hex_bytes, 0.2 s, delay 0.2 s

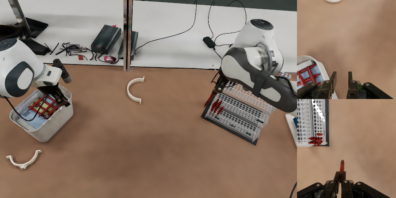R 353 750 579, -7 100 0, -46 -3 -89, 8. L -284 848 553, 31 95 4, 54 -14 -83, 25. Camera 1097, 7 82 57, 100 -9 0

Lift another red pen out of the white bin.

8AD74F7ED80B80D812FF37907877ED82A7CA799B69
